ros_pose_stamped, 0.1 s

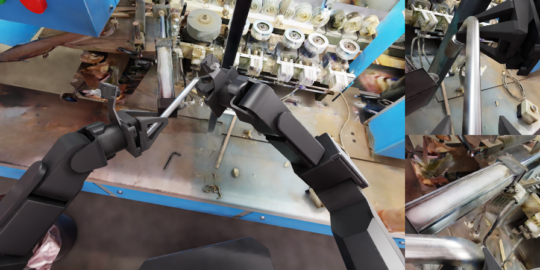R 573 -9 339, 73 52 -45, 66 -70 26, 16. L 480 100 346, 45 -85 -26, -70 -52 49, 35. Camera 230 88 766, 42 -16 -89, -18 -98 9
right_pose: {position: {x: 0.5732, y: -0.0091, z: 0.3393}, orientation: {x: -0.764, y: -0.376, z: -0.518, w: 0.085}}
right_gripper: {position: 0.0158}
left_pose: {position: {x: 0.4797, y: 0.0999, z: 0.3465}, orientation: {x: 0.763, y: -0.216, z: 0.421, w: 0.441}}
left_gripper: {position: 0.0349}

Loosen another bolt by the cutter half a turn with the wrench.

right_pose: {position: {x: 0.5723, y: -0.0084, z: 0.3414}, orientation: {x: -0.761, y: -0.377, z: -0.521, w: 0.087}}
right_gripper: {position: 0.0000}
left_pose: {position: {x: 0.4799, y: 0.1000, z: 0.3463}, orientation: {x: 0.763, y: -0.216, z: 0.420, w: 0.440}}
left_gripper: {position: 0.0421}
